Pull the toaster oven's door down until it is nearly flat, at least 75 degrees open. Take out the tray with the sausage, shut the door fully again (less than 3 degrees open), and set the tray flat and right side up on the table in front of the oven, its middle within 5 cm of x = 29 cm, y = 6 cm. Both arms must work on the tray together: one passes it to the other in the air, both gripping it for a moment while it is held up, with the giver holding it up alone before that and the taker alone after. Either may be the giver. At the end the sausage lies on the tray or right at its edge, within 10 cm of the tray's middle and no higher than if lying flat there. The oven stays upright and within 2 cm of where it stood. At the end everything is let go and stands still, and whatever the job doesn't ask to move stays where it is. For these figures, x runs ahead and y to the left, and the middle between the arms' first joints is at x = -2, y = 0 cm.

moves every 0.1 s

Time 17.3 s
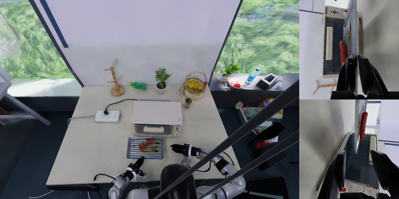C552 R527718329407525526475403505038e594696282 L489720318561522576498597475007e461718240

R502512491502492498500 L511508498
R503504498 L507504498
R503497504 L504500498
R503496505 L504499498
R503496505 L503499498
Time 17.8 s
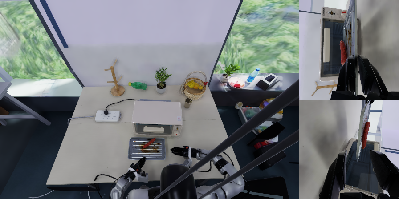C552 R527721326406527520472404502037e594697283 L490722318561522576497597474007e462719239

R502496505 L503500498
R503496505 L503500498
R503496505 L503500498
R503496505 L503500498
R503496505500503502500 L503500498
R503496505500503502500 L502500499
R502496505
R502495504
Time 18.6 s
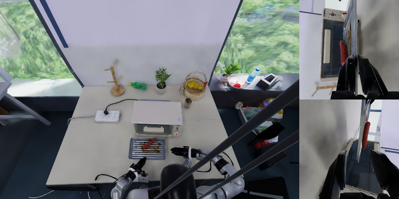C552 R527721327406527521473404502037e594697283 L491721318561521576498597475007e462719239

R502496504
R502496504
R503496505
R503496504
R494499506500502501487
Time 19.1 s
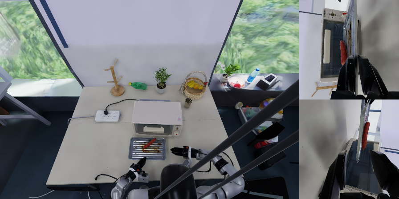C552 R526721327406527521473404502034e593697283 L491721318561521576498597475007e462719239

R486501508501501501487
R484501508501501501493
R487501508
R491501508
R491500507501502501500
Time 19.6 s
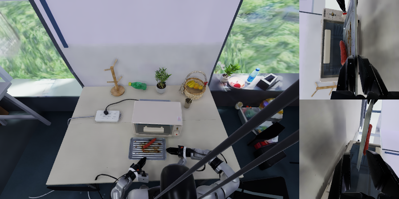C552 R520723328406527520473404500025e591701286 L491721318561521576498597475007e462719239

R493499506
R493498506
R493498506
R495497505
R497498505
